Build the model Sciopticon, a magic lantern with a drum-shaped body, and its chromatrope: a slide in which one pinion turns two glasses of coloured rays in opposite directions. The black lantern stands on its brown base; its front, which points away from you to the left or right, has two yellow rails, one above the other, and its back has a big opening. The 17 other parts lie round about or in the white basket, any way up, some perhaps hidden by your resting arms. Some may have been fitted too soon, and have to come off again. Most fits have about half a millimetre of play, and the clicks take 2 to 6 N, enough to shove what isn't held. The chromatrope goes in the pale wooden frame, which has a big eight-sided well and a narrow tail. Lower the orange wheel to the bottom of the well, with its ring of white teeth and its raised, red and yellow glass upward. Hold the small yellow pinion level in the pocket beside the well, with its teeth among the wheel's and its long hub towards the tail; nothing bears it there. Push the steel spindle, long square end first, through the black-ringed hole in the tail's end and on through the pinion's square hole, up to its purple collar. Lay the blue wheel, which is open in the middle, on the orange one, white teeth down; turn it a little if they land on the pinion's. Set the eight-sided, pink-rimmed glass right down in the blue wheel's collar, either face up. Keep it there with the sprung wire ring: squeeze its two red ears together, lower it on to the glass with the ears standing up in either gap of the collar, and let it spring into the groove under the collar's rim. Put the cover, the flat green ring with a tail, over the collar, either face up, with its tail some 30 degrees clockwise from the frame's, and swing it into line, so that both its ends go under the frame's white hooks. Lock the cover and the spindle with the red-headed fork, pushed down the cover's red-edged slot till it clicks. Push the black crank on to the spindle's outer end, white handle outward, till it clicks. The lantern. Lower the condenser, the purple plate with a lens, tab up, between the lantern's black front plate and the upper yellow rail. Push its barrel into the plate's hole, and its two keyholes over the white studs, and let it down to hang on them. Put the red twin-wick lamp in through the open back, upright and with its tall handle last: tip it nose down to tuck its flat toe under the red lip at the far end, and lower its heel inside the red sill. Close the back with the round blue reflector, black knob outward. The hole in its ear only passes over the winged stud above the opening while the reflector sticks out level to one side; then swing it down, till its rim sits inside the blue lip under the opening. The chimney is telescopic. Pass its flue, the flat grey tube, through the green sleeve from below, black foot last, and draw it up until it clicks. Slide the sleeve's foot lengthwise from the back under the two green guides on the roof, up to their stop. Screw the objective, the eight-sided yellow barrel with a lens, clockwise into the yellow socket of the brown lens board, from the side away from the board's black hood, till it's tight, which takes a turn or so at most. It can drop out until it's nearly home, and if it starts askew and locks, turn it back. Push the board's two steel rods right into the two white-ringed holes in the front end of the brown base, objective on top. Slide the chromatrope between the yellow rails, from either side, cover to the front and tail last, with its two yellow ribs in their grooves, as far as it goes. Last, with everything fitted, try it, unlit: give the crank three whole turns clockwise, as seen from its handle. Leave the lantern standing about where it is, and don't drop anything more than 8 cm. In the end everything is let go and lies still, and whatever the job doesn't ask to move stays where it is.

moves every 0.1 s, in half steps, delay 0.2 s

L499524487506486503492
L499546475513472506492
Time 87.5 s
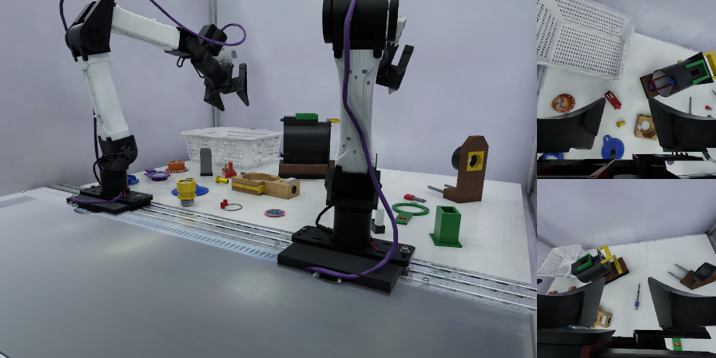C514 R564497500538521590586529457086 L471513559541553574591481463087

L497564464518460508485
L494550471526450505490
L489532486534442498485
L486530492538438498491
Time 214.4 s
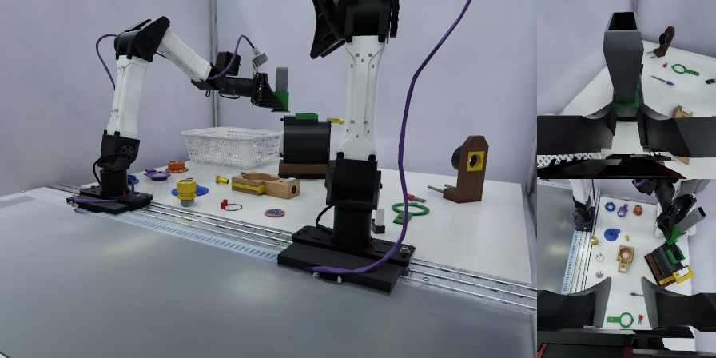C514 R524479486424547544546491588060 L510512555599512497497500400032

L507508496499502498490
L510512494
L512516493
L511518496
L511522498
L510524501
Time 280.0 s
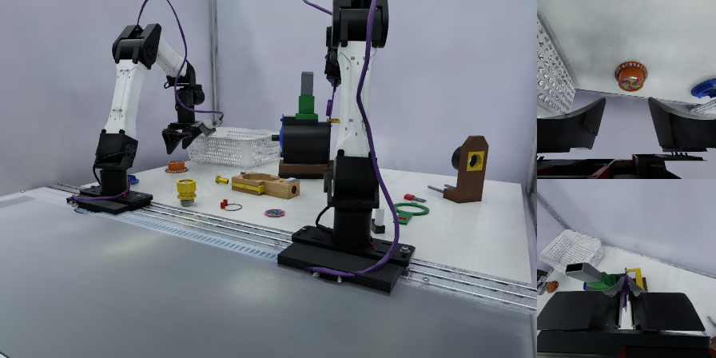C514 R548494549509524597599512488008 L420553576501600506464506407086

R516430528539494484493 L501498495
R517448520533498490492 L502498496
R518464515528500493492 L503496501
R518470510525502495492 L503496501
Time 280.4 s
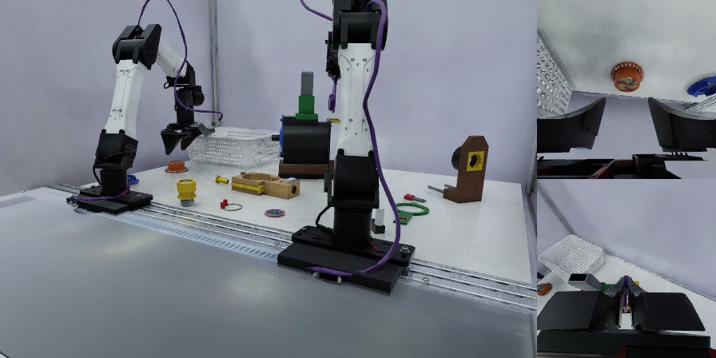C514 R548490553504514599600505495008 L420554574501600503464503407086

R519468509523502496492 L503496501
R519464509523502496492 L501496502
R519464509525502495492 L502496503
R519466509523502496492 L501496502
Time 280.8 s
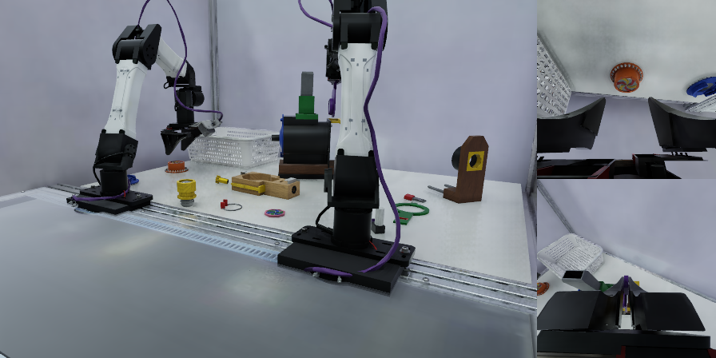C514 R548494554503513599600504496008 L420554574501600503464503407086

R519462509523502496492 L501496502
R519454509524502497492 L501496502
R518448508524504497492 L501496502
R518448508524504497492 L501496502
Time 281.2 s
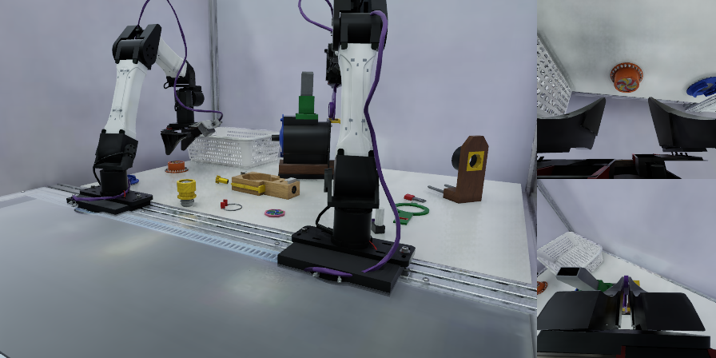C514 R548496554503513599600504497008 L420554574501600503464503407086

R518450508521504497492 L501496502
R518450508521502497492 L501496502
R516452507521502497492
R513458506520502498492 L501496502
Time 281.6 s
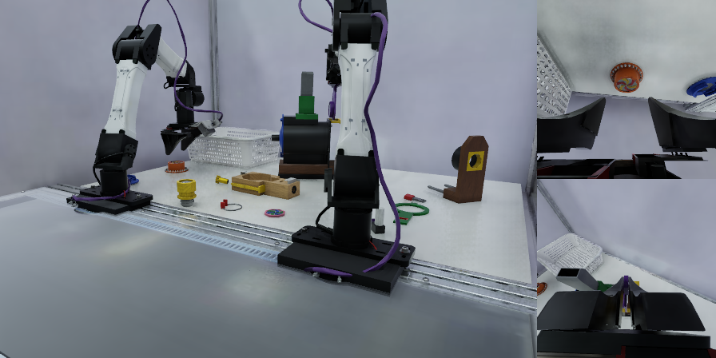C514 R548495554503511599600504497008 L420554574501600503464503407086

R505466504515500498492
R498478504511500498492
R497488502
R497496499
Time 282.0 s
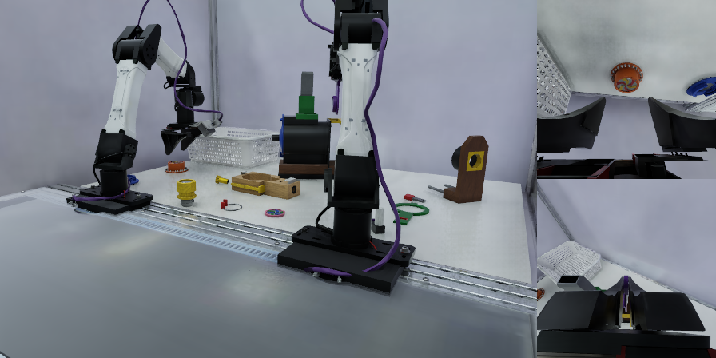C514 R551490555504503600600503496008 L420554574501600503464503407086

hold
R497504499
R497502499
hold
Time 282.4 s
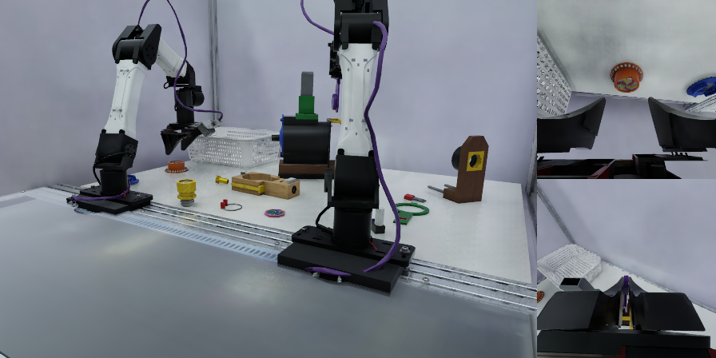C514 R551489555504501600600502496008 L420554574501600503464503407086

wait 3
R499508498
R499514498
R499518498497500502492
R499516498
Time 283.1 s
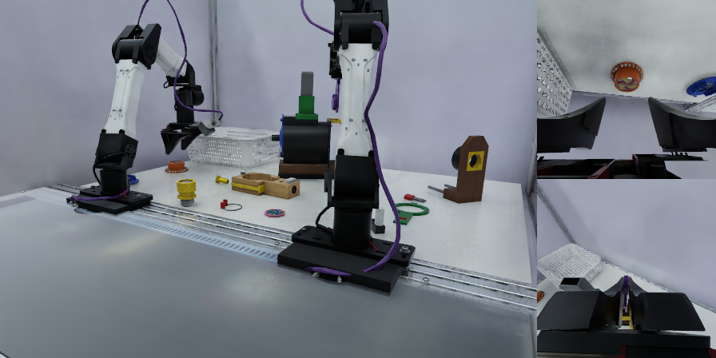C514 R551490555504502600600502496008 L420553574501600503464504407086

R498510501
R498514501
R498518501
R500514500
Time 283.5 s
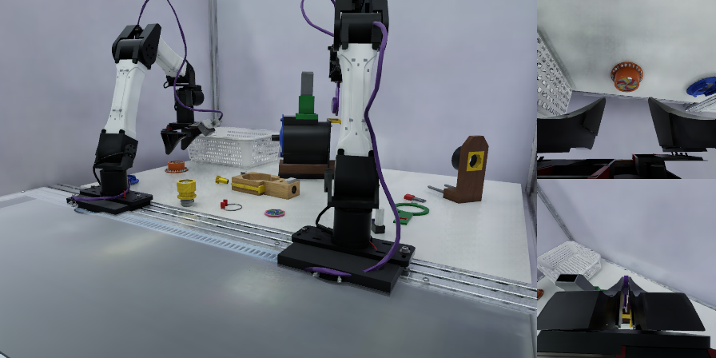C514 R551492555504503600600503496008 L420553574501600503464504407086

R500512500
R501510502
R499512503
R499508503
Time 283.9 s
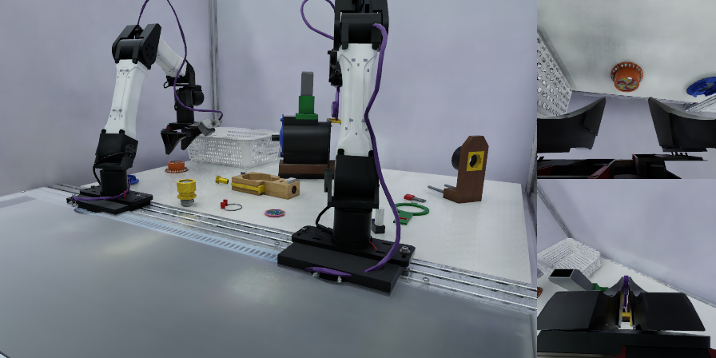C514 R551495555504505600600503495008 L420553574501600503464504407086

R500510504
R500512504
R500518504
R500518504
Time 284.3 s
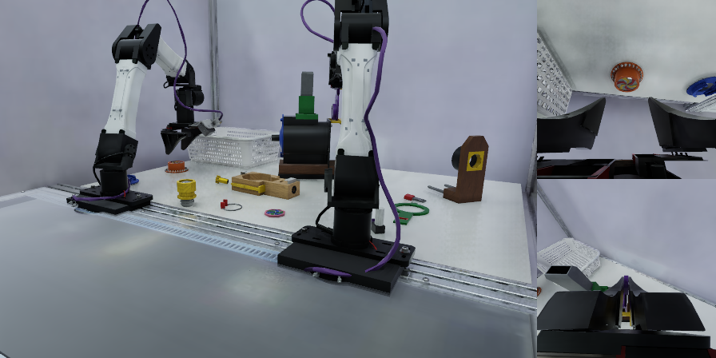C514 R551497555504504600600503496008 L420553574501600503464504407086

R500520504
R500520504
R500522504
R500520504
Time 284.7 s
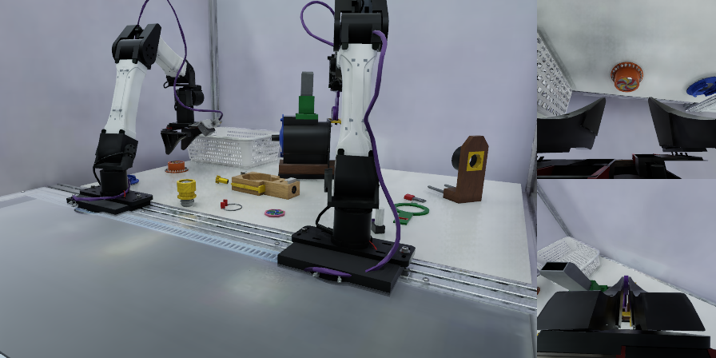C514 R551499554504504600600503496008 L420553574501600503464504407086

R500524504
R500528504
R500532504
R500528504
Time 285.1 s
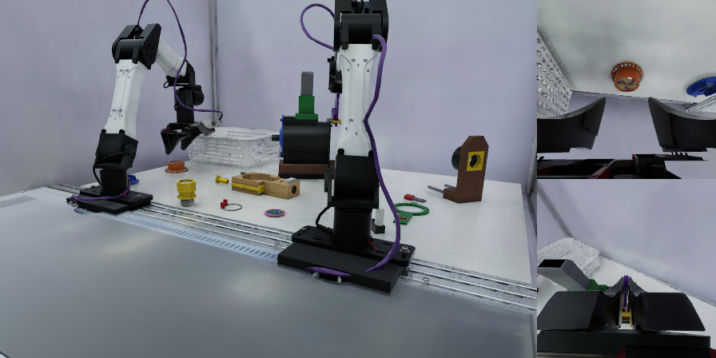C514 R551500554504502600600503496008 L420553574501600503464504407086

R500528504
R500532504
R500530504
R500524504
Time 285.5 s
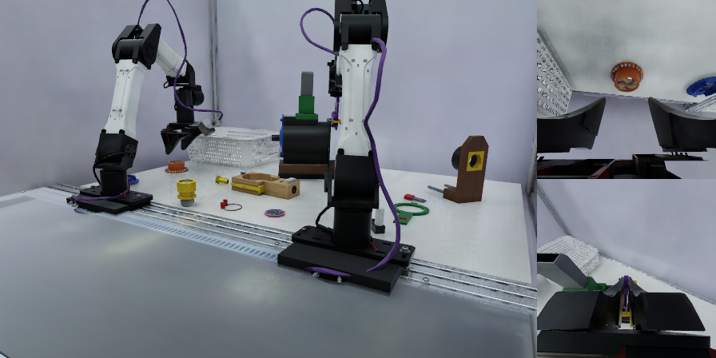C514 R551503555504503600600502495008 L420553574501600503464504407086

R500522504
R499520503
R499522503500500500492
R499520503
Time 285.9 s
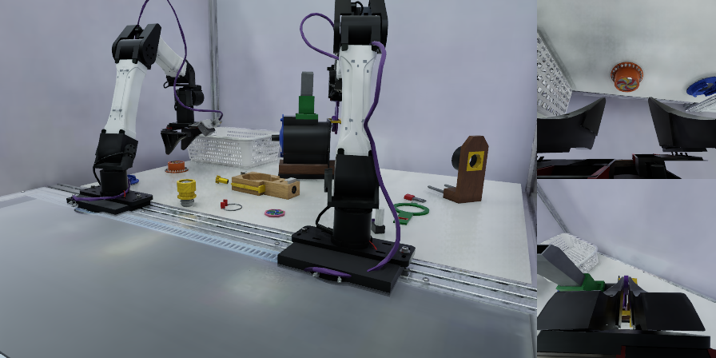C514 R551506555505504600600502495008 L420553574501600503464504407086

R500522504
R500526504
R500528504
R499524503
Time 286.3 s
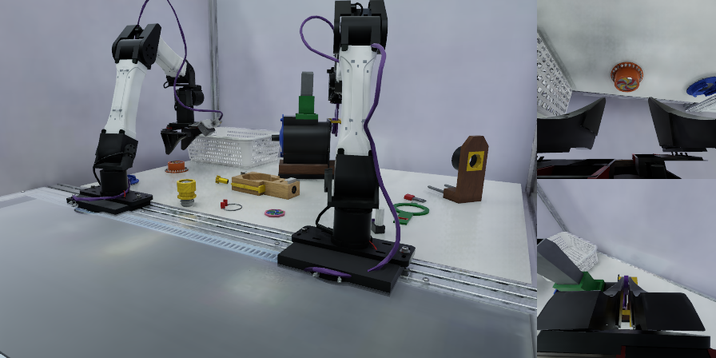C514 R551508555505504600600502495008 L420553574501600503464504407086

R498522504
R498520504
R498522504
R499520503
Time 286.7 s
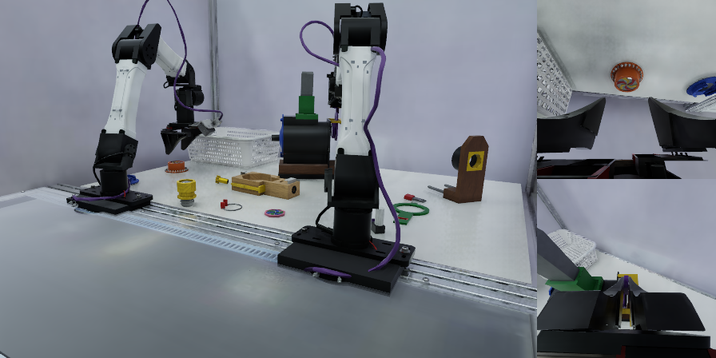C514 R551511554505505600600502495008 L420553574501600503464504407086

R495520503
R493516504
R489518504
R489516504
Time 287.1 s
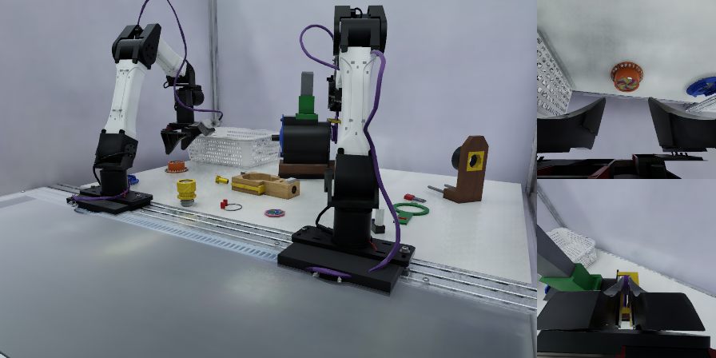C514 R551514554505505600600502495008 L420553574501600503464504407086

R490514503
R493508504
R498504504
R498504504
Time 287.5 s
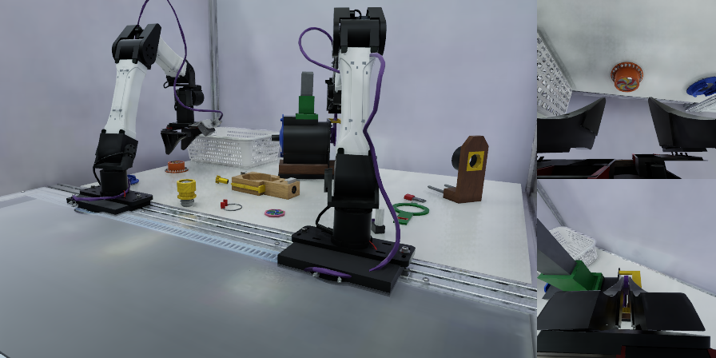C514 R550515555504505600600502496008 L420553574501600503464504407086

R498504504
R498506504
R498506501
hold
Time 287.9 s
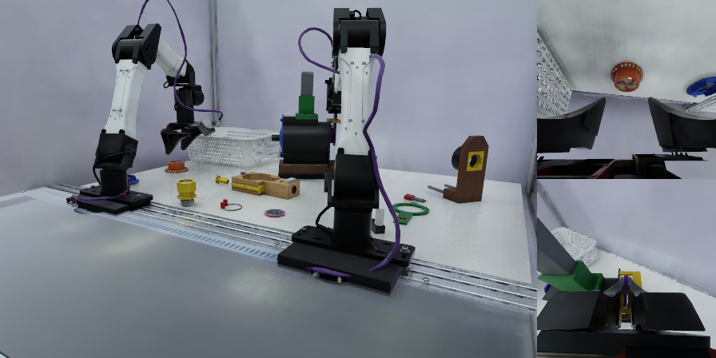C514 R549515555504504600600502496008 L420553574501600503464504407086

hold
hold
hold
hold
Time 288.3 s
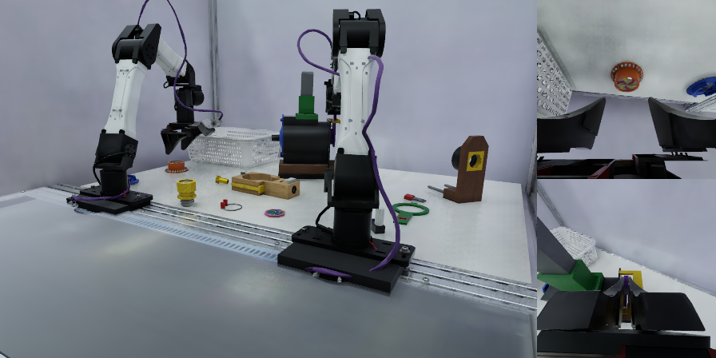C514 R549516555504504600600502495008 L420553574501600503464504407086

hold
R500498500503502501492
hold
R500498500505502501493
R499498498
R497498499
R497498499
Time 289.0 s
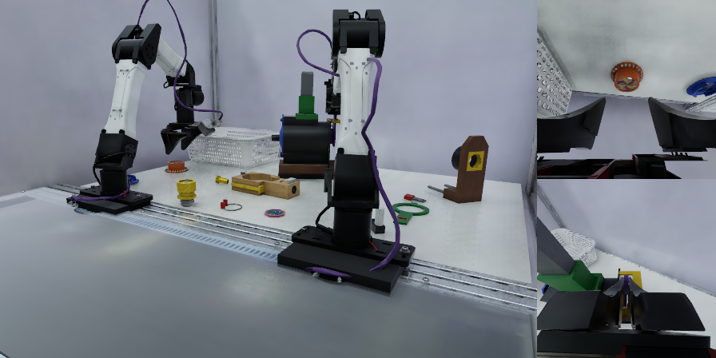C514 R549516555505502600600502495008 L420553574501600503464504407086

R494494501
R494494501
R494494501
R494492501
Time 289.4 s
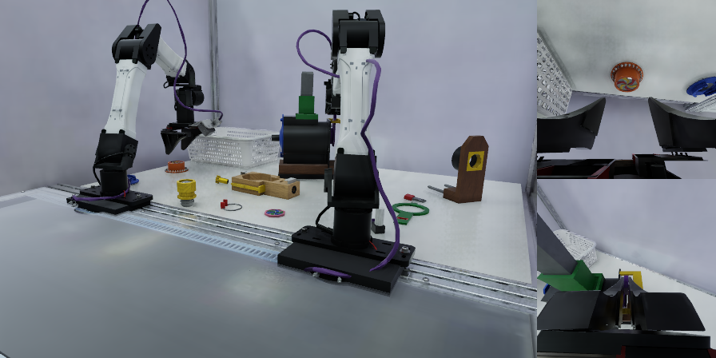C514 R549516555506501600600503494008 L420553574501600503464504407086

R493490500
R491490501
R487490501
R482490501
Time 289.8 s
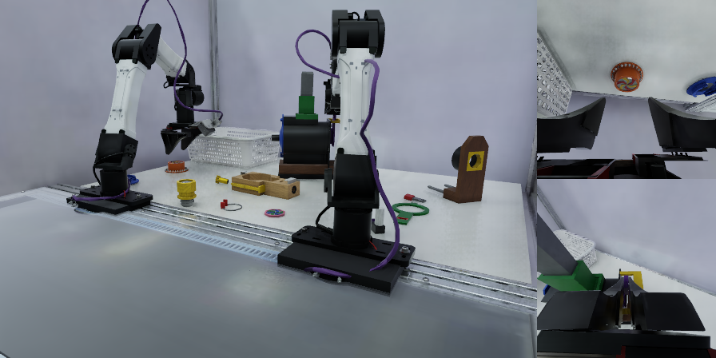C514 R549516555507501600600503493008 L420553574501600503464504407086

R478490502
R475492501
R475492501
R478492502501494502492
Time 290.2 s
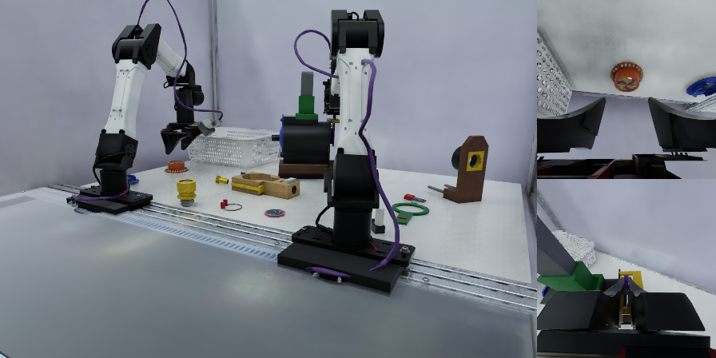C514 R549516555508501600600503492008 L420553574501600503464504407086

R475492501501494502492
R475492501501492502493
R475492501501492502492
R475492501501492502492
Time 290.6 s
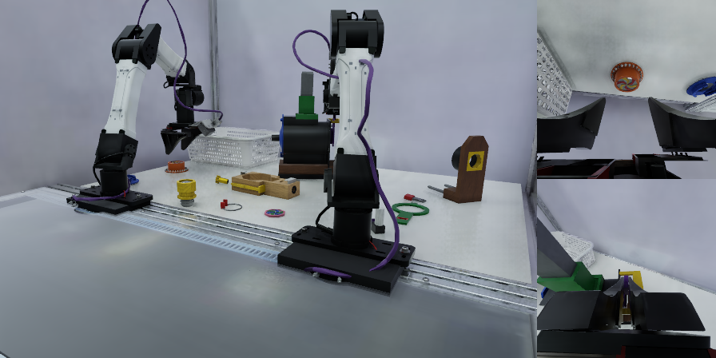C514 R549516555510501599599502490008 L420553574501600503464504407086

R478492502501492502493
R478492502501492502492
R478492502501492502492
R479492501501492502492
R484494500501494502492
R486494499501494502492
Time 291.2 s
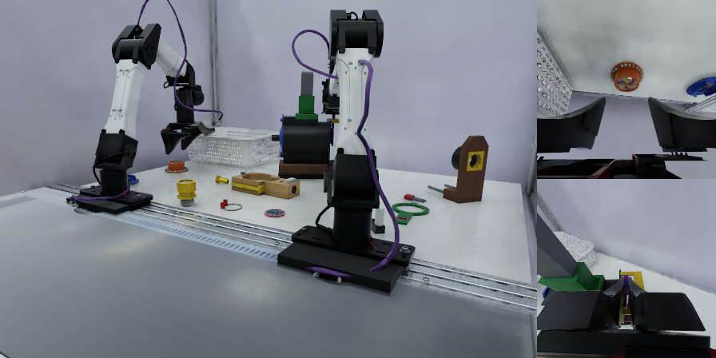C514 R548515555510501600599502490008 L420553574501600503464504407086

R486494499501494502493
R487500501499494503493
R487504501498494501493
R487508501498494501493
R488512503498494501493
R488508503498494501493
R487502505500494500492
R488518503496494500493
R487532501491494501493
R488534500489494502493
R488528500492494502493
R490522499494494501493
R489508502498494501493
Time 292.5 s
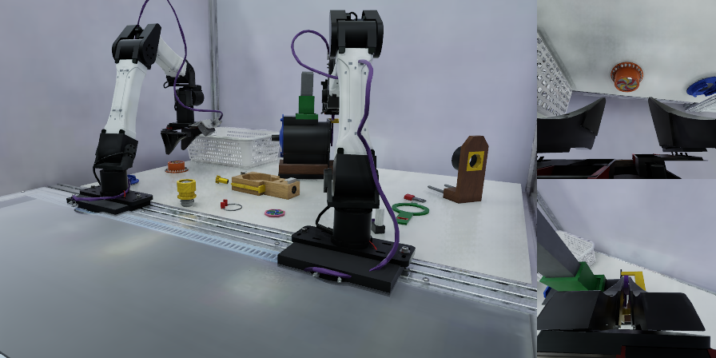C514 R548515555509501600600502491008 L420553574501600503464504407086

R490494503503494501493
R489502502500494500493
R489508502498494501493
R489512502497494502493
R489512502498494501493
R489510502498494501493
R489510502498494501493
R489510502498494501493
R489510502498494501493
R503510501
R503512501
R503510501
R503510501
R503510501
R503510501
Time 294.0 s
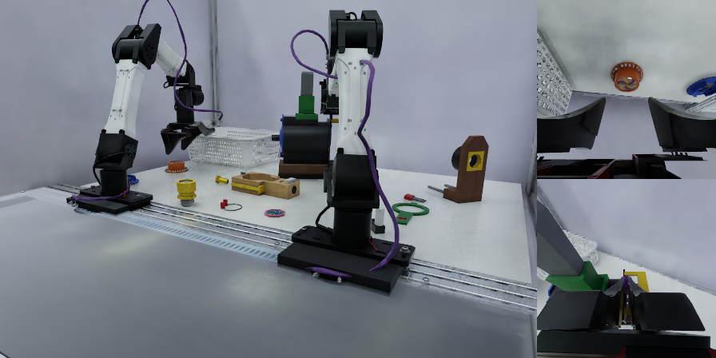C514 R546515555507501600600502493008 L420553574501600503464504407086

R503510501
R502508499
R502508499
R502508499
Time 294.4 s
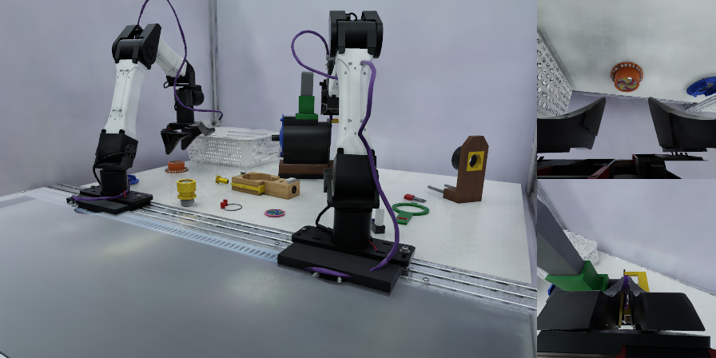C514 R546516555506501600600502494008 L420553574501600503464504407086

R502506499
R502506499
R502506499
R502506499
R502506499
R502504499
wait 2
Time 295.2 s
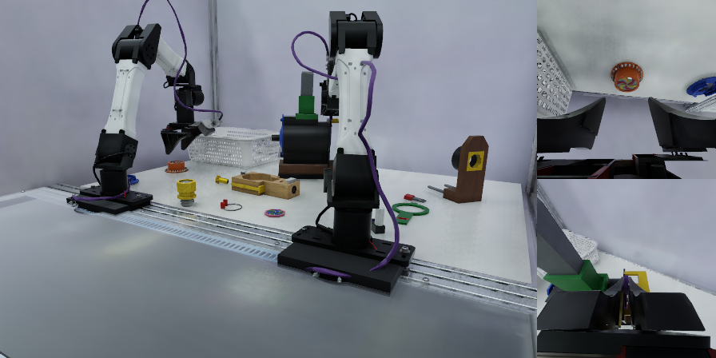C514 R546516555506501600600502494008 L420553574501600503464504407086

hold
R506512499496504500493
R510520497493504500493
R512522497493504500493
R514528496490506499493
R516530495490506499493
R518534494488508500493
R519536493487508498493
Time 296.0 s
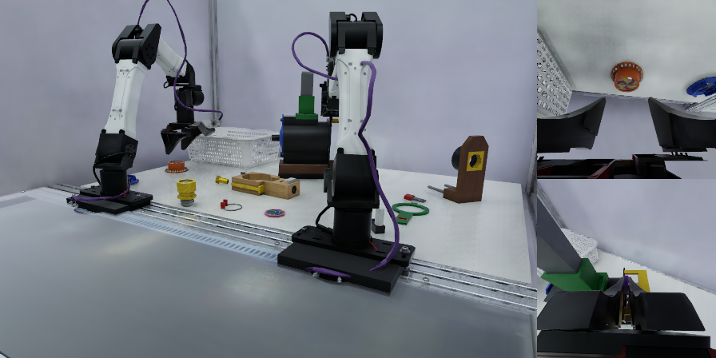C514 R546517555506502600600503494008 L420553574501600503464504407086

R522542494487508498493
R524546493485510498493
R524544493486510499493
R524544493486508499493
R524546493485510498493
R524544493486508499493
R524544493486508499493
R524544493486508499493
R524544493486508499493
R521544492486508499493
R517542493486508499493
R512542493486506499493
R513524495492506498493
R514508496496506498493
R513490499502506496493 L501516502500496500500
R514474501508506498493 L499532503498490501500
R514474501508506498530 L498546501498488501500
R514474501507506496530 L498560497496486500500
R512464481510506497526 L497570490492490502500
R513440467514506496500 L497568490492492502500
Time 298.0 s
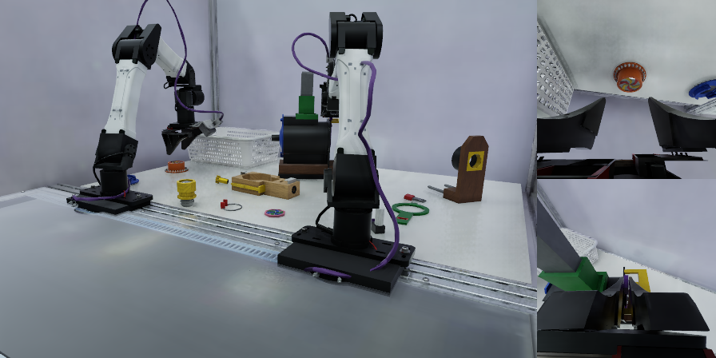C514 R546519555506503600600503494023 L420554575502600506466506406086

R512436453514506496500 L496558493494494501500
R513436460511506496500 L497544495497496502500
R515432466512508497500 L496534493
R514430473514508496500 L495528491494498501500
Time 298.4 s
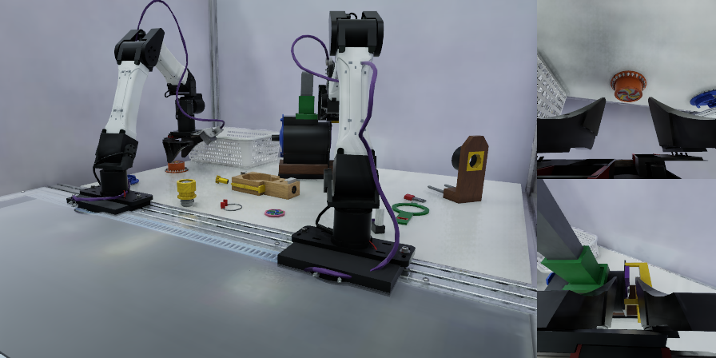C514 R545520551506504600600503494036 L420561575501600505469505405086

R515426470514508496500 L496526489492498502500
R513424471514506496500 L496524489492498502500
R514424473514506496500 L496524489492498502500
R514422476517506497500 L496522489494498501500
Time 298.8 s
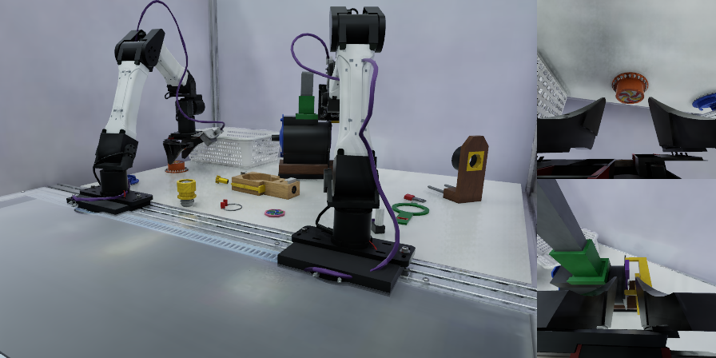C514 R545520548506505600600502494036 L420562576502600505469506405086

R514420476517506497500 L497516490
R515418477519506496500 L497506495
R515418482519506496500
R514420489519506496500
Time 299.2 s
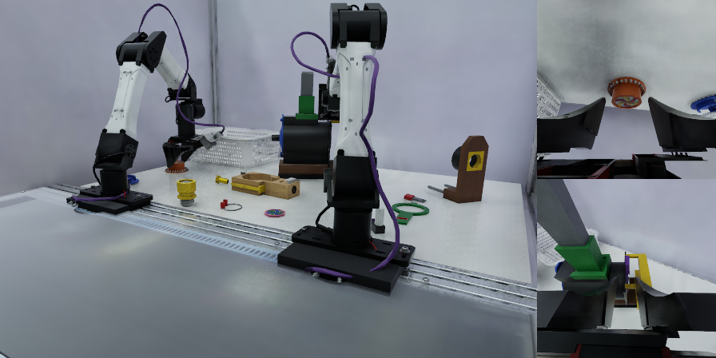C514 R545520545506507600600503494036 L420565574501600502469503405086

R515420491519506496500
R517420493520506495500
R517420493520506495500
R515420494520506495500
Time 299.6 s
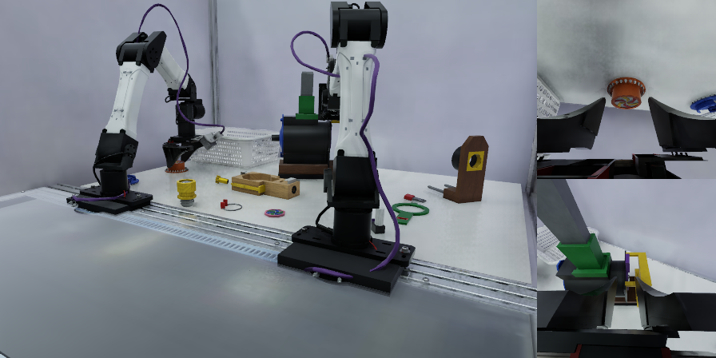C514 R545520544506507600600503494036 L420565574501600502469503405086

R511424498521504497500
R505436501519502496500
R501456506514500496500
R501472509511500498500
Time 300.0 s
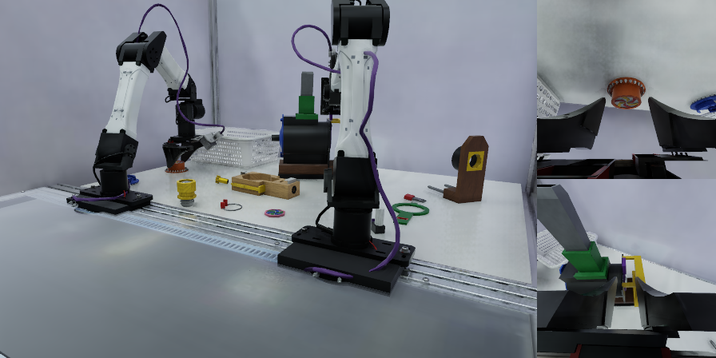C514 R546514542508504600600502492036 L420565574501600502469503405086

R500480507508500498500
R500482507506500499500
R500488507
R499492505
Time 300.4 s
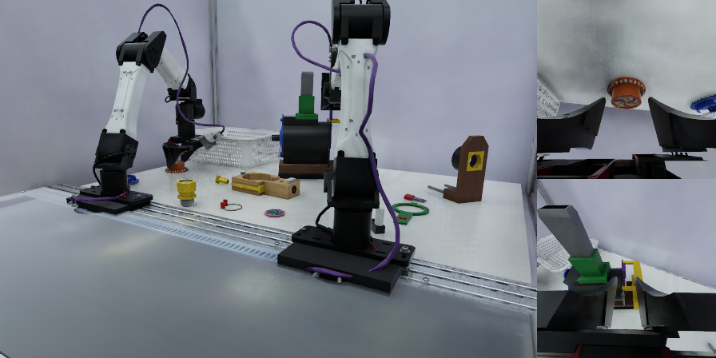C514 R547511542509500600600502491036 L420565574501600502470503405086

hold
R498508501
R498512501
R498512501
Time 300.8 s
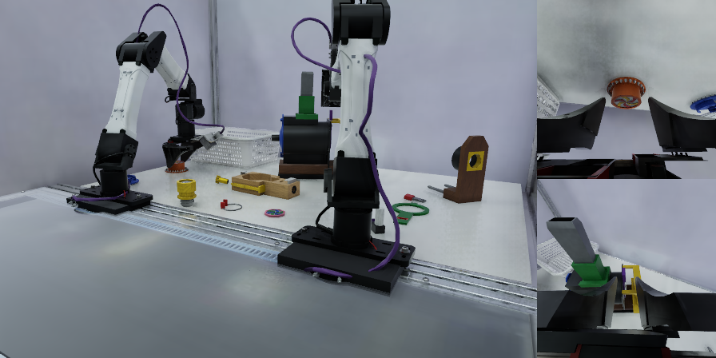C514 R547508543509498600600502491036 L420565574501600502470503405086

R498512501
R498510501
R498510501
R498510501
R498510501
R498510501
R498510501
R500510500 L501500502500500500460
R500510500 L501500502500500500460
R500508500 L501500502500500500460
R498506501 L501500502500500500460
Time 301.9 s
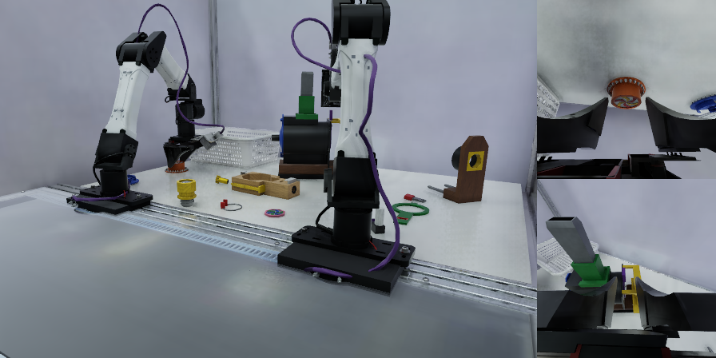C514 R547509543509498600600502491036 L420565574501600502470503405066

R500506500 L501500502500500500460
R500504500 L501500502500500500460
hold
hold
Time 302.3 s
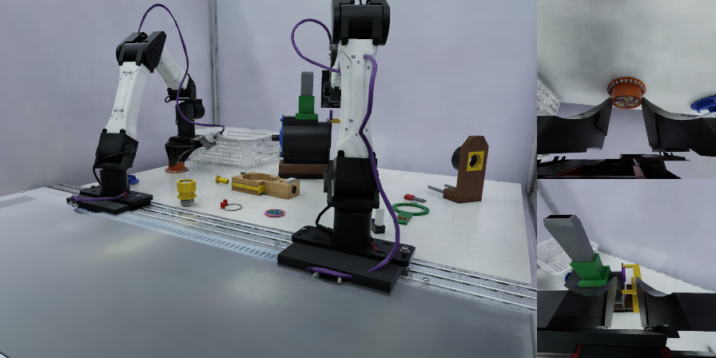C514 R547509543509498600600502491036 L420565574501600503470503405057

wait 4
R509508472495508503500 L503476498
R520516444489514504500 L504454495
R526522426485518506500 L505440492
R528514414486522508508 L524434470501502502490
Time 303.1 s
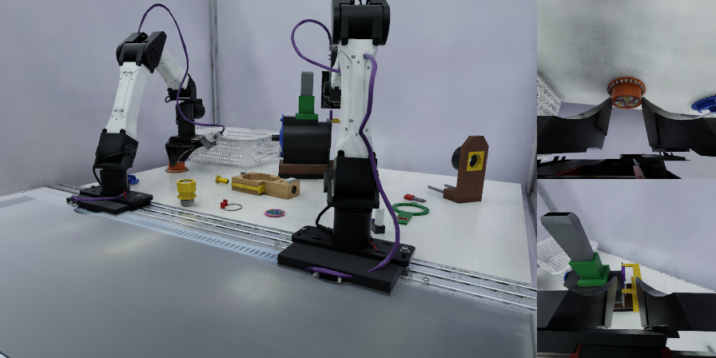C514 R547511542510500600600502490036 L420564575501600503470503405057

R534502412489524509508 L541430448500506504490
R536510411490526511505 L552426434502508503490
R539524412487526510500 L561424427505510504490
R537534413486526511500 L555430423506508506490
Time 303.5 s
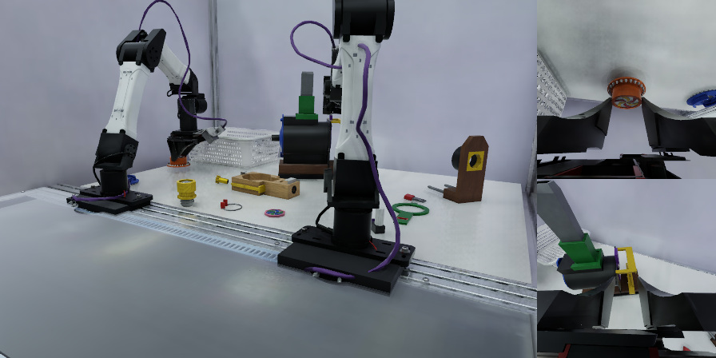C514 R550515531518509598598502482044 L423559574501600503469503405057

R537538413486526511500 L549442418502506508490
R536538411486526511507 L546454412502506511490
R534538412487526510507 L545460411502506511490
R535540414487524510505 L543460412503504512490
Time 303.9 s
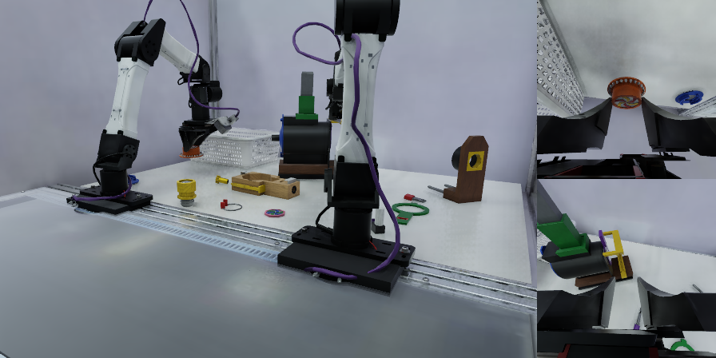C514 R554520520528518594596504471045 L436550566502600507463507407057

R533544415487524510500 L542460414504504511490
R533548415486524511500 L542462417506504510490
R532548416486524511500 L541462420506504510490
R530550417487524510500 L542462422508504509490
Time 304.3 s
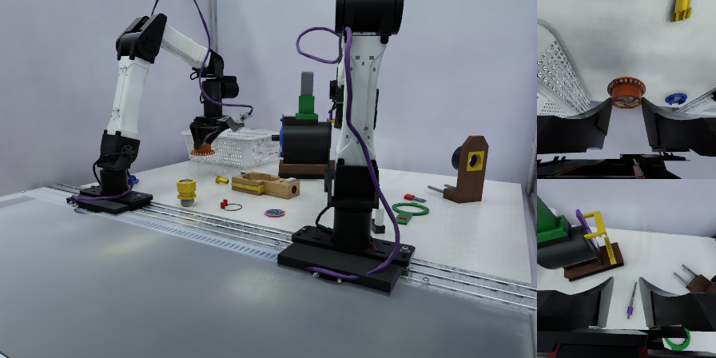C514 R559527508537526589592504461050 L447546555500600507457507410057

R530554417487524510500 L541464424508504509490
R528558418487524510500 L546460429509504507490
R528558421487524510500 L549460434510504506490
R527558424489524509500 L553462436512504505490
